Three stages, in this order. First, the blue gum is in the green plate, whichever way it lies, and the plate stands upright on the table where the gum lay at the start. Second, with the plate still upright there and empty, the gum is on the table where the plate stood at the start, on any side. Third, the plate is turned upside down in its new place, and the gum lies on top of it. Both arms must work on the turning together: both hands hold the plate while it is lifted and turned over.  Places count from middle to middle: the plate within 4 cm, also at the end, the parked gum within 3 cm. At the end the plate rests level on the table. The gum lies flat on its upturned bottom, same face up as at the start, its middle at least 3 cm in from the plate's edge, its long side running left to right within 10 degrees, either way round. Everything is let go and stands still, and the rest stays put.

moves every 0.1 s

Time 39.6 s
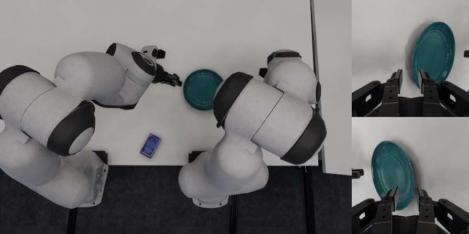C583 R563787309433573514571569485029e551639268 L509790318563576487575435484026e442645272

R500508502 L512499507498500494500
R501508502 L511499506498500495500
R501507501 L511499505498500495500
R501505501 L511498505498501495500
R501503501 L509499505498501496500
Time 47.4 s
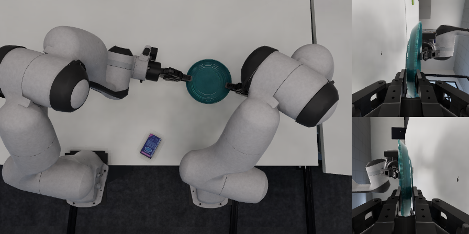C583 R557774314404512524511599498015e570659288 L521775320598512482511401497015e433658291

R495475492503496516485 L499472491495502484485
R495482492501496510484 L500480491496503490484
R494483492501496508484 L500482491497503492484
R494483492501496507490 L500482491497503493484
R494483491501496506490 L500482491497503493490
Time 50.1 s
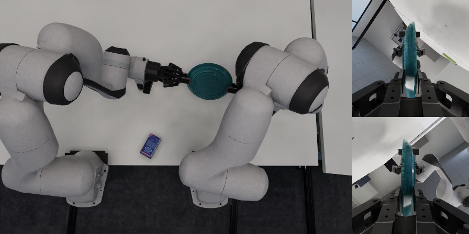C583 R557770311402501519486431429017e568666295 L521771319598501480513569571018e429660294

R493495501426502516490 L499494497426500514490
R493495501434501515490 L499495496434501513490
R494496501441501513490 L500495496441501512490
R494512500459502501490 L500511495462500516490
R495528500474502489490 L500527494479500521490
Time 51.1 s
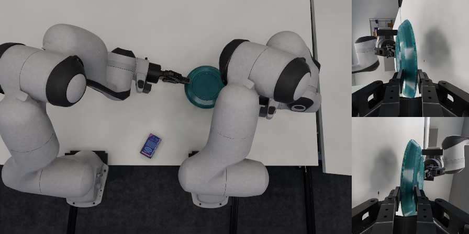C583 R557785311405524518476403503022e558668300 L520786319595525482476597507021e431660294

R497521500495502483479 L502522494501502517490
R497516501495502485478 L502518494500501515490
R496509501496502489490 L501512494500501512490
R495505502497502490490 L501510494499500511490
R495503502497502491490 L500509495499500511490
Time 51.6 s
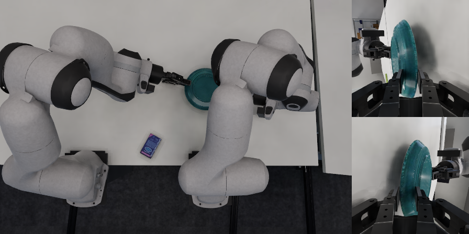C583 R558792311408537517464407506023e554668301 L520792319592536482465593509023e434660293

R495504502497503490490 L501509495500501512490
R495503502497503490490 L501507495500501511490
R495502502497503491490 L502505496500501510490
R495501503498502492490 L502503495499500509490
R495498503498502494490 L501501495499500507490
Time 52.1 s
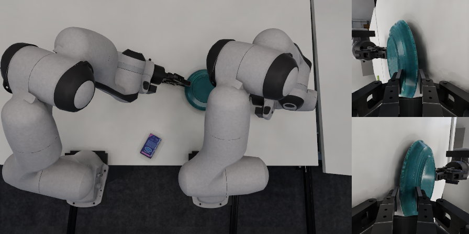C583 R558796310411544516457410507024e551667300 L520795319589543482458590510023e436660293

R494495503498502496490 L501500495499500506490
R494495503499503496490 L501499495499500506490
R494495503499503496490 L501499495499500506490
R494495503499503496490 L501499495499500506490
R494495503499502497490 L501499495499500505490
R494495503499502497490 L501499495498500505490
R494495503499502497490 L501499495498500505490
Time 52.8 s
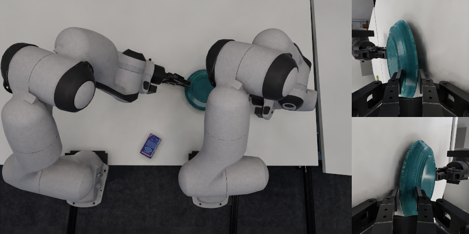C583 R558796310412544516456410508024e551666300 L520795319588543483458590511023e436660292

R494495503498502496514 L501499495499500506514
R494495503498502495506 L500499495499500507507
R496495503498502494508 L499499495499500508509
R498497502498502493500 L497499496499500509507
R506498500497502493500 L489497499500499508500
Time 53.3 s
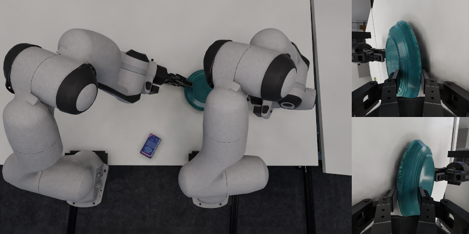C583 R557795311412546516455411507032e549665299 L521796318587546482455589511032e438660292

R513498498497503492500 L480497502500499508500
R521497496497503492500 L472497503500499508500
R529497495497503492500 L464496504500499508500
R539493492497503491500 L456492504500499509500
R546488490497503491500 L449487503500500509500
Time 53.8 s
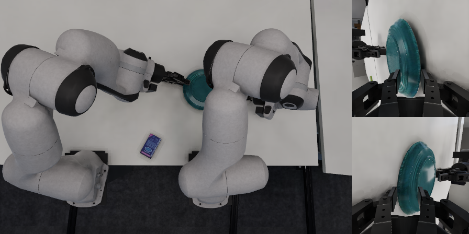C583 R561795310415550516451413508032e549664298 L517796321585550483452587512032e437658290

R545481491498503493500 L446475502499500508500
R540474493498502495500 L447464501499500506500
R534469495498502497500 L450454500498500504500
R525472498498502498500 L460459496498500503500
R526466498 L469469491517513499500
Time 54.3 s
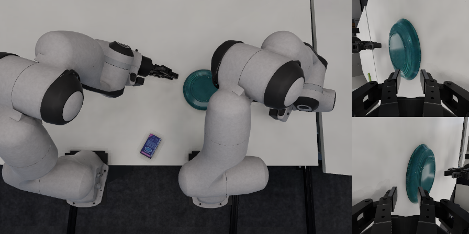C583 R572790308417554516447416509032e552661295 L505787325583553485448584514032e432650284

R529460496 L478481488535525495500
R525465496 L482489486532524495500
R525465496499503500500 L484494486540529493500
R523467495499503500500 L485495488548534491500
R520470495 L485494489555538490500
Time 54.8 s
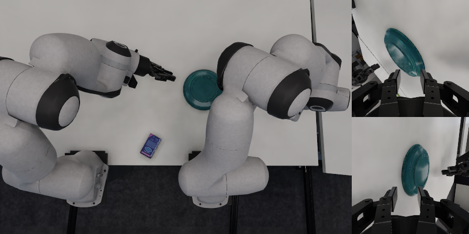C583 R579781307417554515446416509032e554656291 L504785324583554484469567568032e431648281

R516476496 L485494490543530492500
R514479496 L485493490546532491500
R511482496 L486493490551536490500
R510483496 L486493491556539489500
R509485496 L485493491543530492500
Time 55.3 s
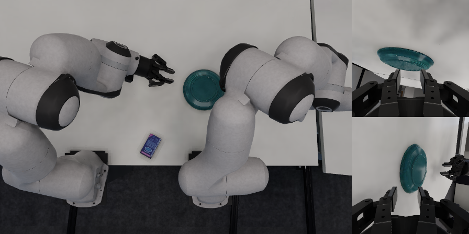C583 R582778306417554516446416509032e555655289 L504785324583554484511511599032e431648281

R508486496498502500500 L485493491545532491500
R507487496498503500500 L485493491551535490500
R507488496498503500500 L485493491556539489500
R507488496499503500500 L485493491544530492500
R507488497 L485494491546532491500
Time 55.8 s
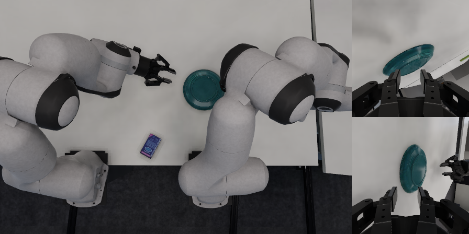C583 R583777306418554516446416510032e556654289 L504785324583554484546451574032e431648281

R506489497 L482495477532529498507
R504492499 L478496463521528505507
R501495499 L475496452511525511508
R498499500 L472496447508524516500
R497502499 L472496446507523518506
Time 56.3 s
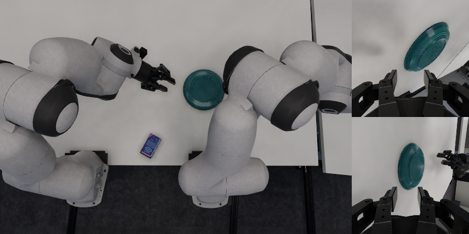C583 R585774306418554518447416511032e556652286 L501786313574561471567439542042e432646277

R496504499 L471495445506522519500
R497504499 L471495446505521520508
R497504499 L470496447505520520500
R498503500 L469497448506520520506
R499503501 L468497449506519520500
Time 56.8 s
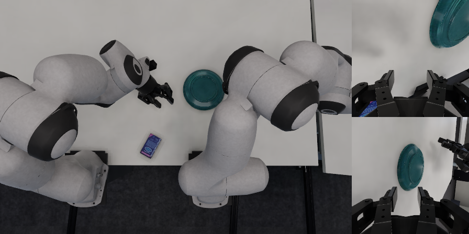C583 R584774305418554517447416511032e556652286 L497786295550574456586452516052e434641267

R500503501 L468497450506519520506
R501503501 L467497451506519520500
R502503500 L467498452507519520506
R502502500 L467498453508519519500
R502502500 L468498454508519519507
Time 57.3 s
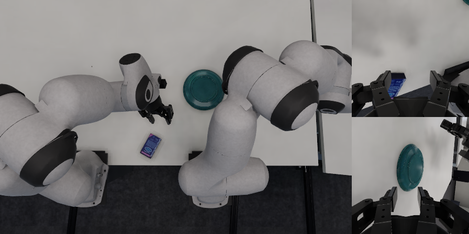C583 R584774306417554517447416511032e556652286 L493787276521583449594469489061e436637258

R502502500 L468498455508520519500
R502502500 L468498460508518518506
R502502500 L470498466508516516500
R502502500 L471498472507513514500
L474497483506508510500
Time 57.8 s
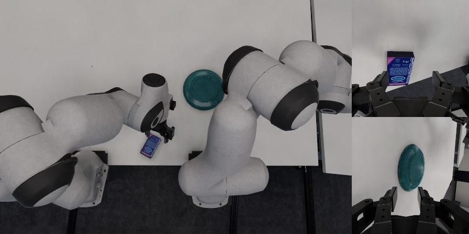C583 R584774305418554517447416511032e556652286 L489788261496587451593485466067e438636251

L474497487506506509500
L475496490505505509500
L475496491505505509500
L476496491505505508500
L478496494504503507500
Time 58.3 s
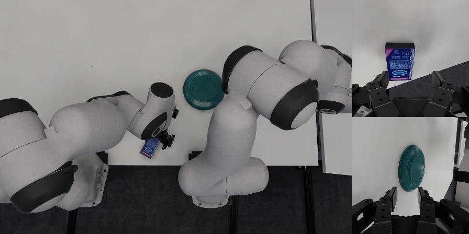C583 R584775305418555517447416511032e556652286 L487788257487588454590491458067e438635250

L478495495504503507500
L477495495504503507500
L477495495504503507500
L478495495504502507500
L478495497505502507500
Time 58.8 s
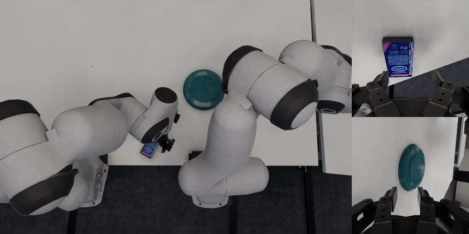C583 R584775306418555517446416511032e556652286 L486788254483588455589494454067e439635249

L479495499505501506500
L480495501504500505500
L480495503504500505500
L480495504504500505500
L480495504504500505500
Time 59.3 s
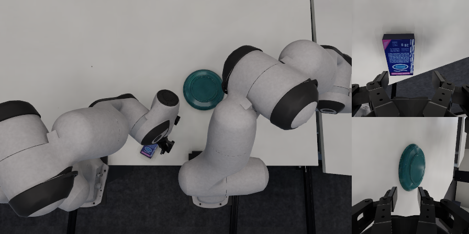C583 R584775306418555517446416511032e556652287 L485788253480588456588497453067e439635248

L483495504503499503500
L487496504503499502500
L493497503
L497498502
hold
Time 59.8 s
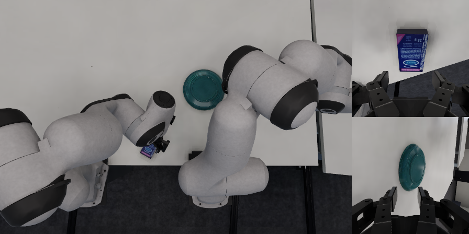C583 R584775306418555517446416511032e556652286 L481787254478589459589500454067e436634244

L502501499
L502502499
L502502499
L502502499
L502502499
L502502499
L502502499
L502502500
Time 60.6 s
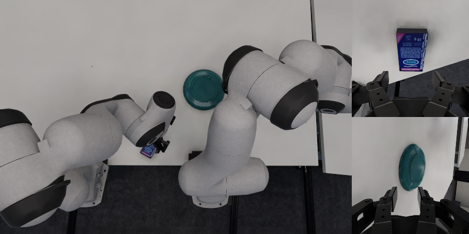C583 R584775306418555517446416511032e556652286 L480787254478588459588501453067e436634244

L502502500
L503501501
L503500501
L503500501
L502500501
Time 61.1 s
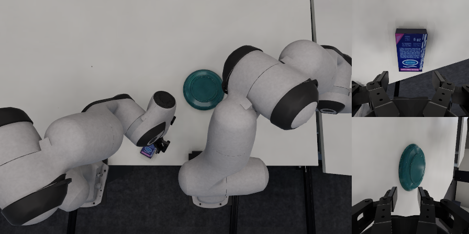C583 R584775306418555517446416511032e556652286 L481787254478588459588500453067e436634245

hold
hold
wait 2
L501513503
L502526506500501500500
L502535506
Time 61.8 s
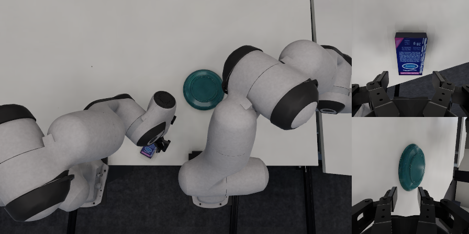C583 R584775306418555517447416511032e556652286 L481790255478589459588500453067e438635248

L502539503
L502532501
L503524500
L503514500
L503507501
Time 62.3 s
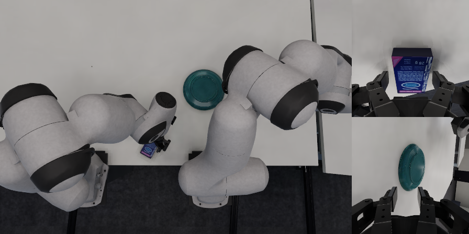C583 R584775306418554517447416511032e556652286 L481799255478588458588500453067e445640258

L502502502
L502500502
L501500502501501499460
L501500502501500500460
L500500501501500500460
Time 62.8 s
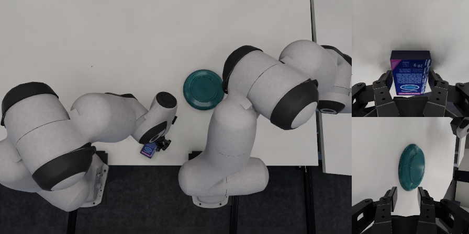C583 R584775306418554517447416511032e556652286 L482800255478588458588500453052e446641259

L500500500501500500460
L499500500500500500460
L499500500500500500460
L499500500500500500460
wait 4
L499488500
L499476500
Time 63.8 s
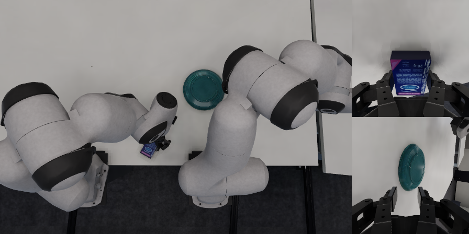C583 R584775306418554517447416511032e556652286 L482799255478588459588500453048e445640257

L499460500
L498445498
L498452497
L498465496
L496479494
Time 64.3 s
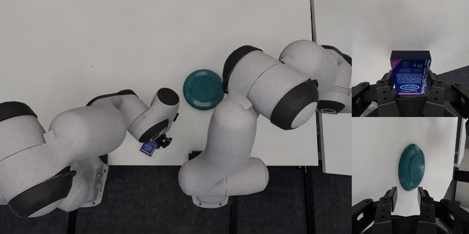C583 R584775306418554517447416511032e556652286 L483787258477589461588501452048e438635248

L494490491
L495494490497500500490
L496495490497500500490
L498495493
L498495497
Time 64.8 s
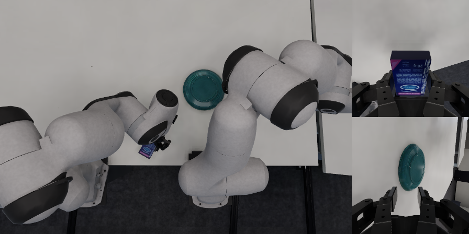C583 R584775306418554517447416511032e556652286 L482786255477588459588501452048e436634245

L499496500
L499497502
L499499502
hold
hold
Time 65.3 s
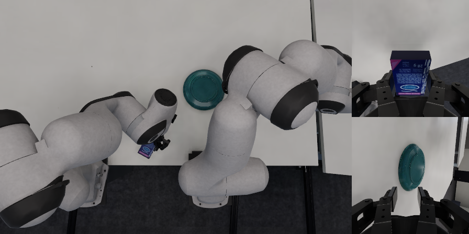C583 R584775306418554517447416511032e556652286 L481785255477588459588500452048e435634244

hold
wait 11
L509501507499492500490
L516500515500484500490
L523500523500477500490
L528500529500473499490
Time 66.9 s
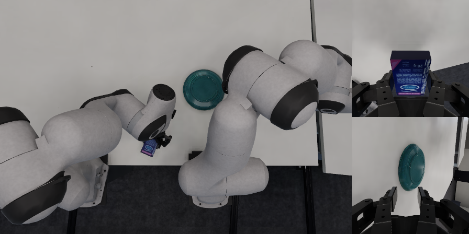C583 R584775306418554517447416511032e556652286 L484785258483588456593500464048e436634246

L530501531500472499490
L530502531500472500490
L530502530500472500490
L530503529500472501490
L530502530501472501490
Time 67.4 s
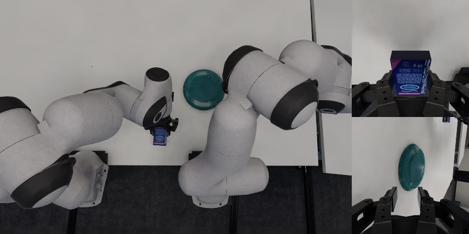C583 R584775306418554517447416511032e556652286 L493784268499588452600500497048e437636251

L530502530501471501490
L530502531501471500490
L530502531500471500490
L529502531500472501490
L529502532500472501490
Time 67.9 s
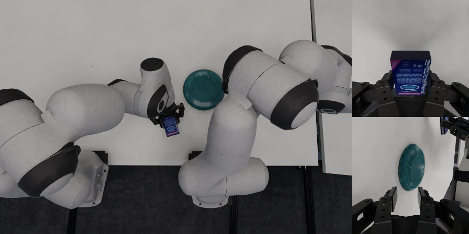C583 R584775306418554517447416511032e556652286 L503784277515588455595500532048e438637256

L529502532500472501490
L529502532500472500490
L529502532500472500490
L528502532500472501490
L528502532500472501490
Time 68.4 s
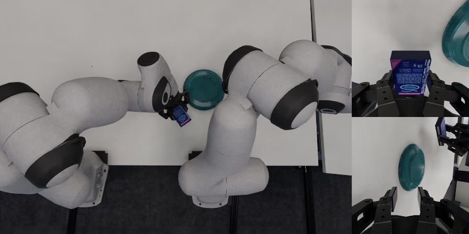C583 R584775306418554517447416511032e556652286 L512784287529588462579500561048e440639259

L529501532501471501490
L529501532501471501490
L530501531501472501490
L531501529500472500490
L532501528500472500490
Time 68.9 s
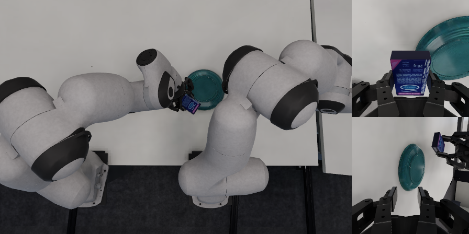C583 R584775306418554517447416511032e556652286 L520783298540588474553500585048e443641262

L532502528500472500490
L532502529501472501490
L532502529501472501490
L533502529501472501490
L531504527501472500490
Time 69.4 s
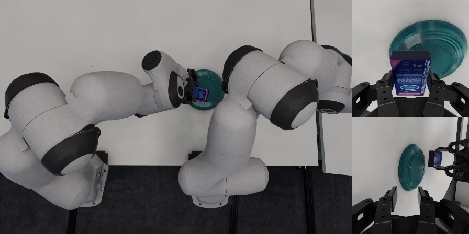C583 R584775306418554517447416511032e556652286 L529783308546588489522501598048e447644265

L528506525500472500490
L523516521500479500490
L520525518501486500490
L515526514501492500490
L512525510501495500490
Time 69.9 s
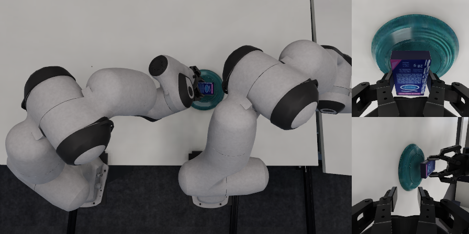C583 R584775306418554517447416511032e556652286 L534789313547588498501502600048e452649270

L509518508
L508512508
L507506508
L506503508
L505501508503500500523
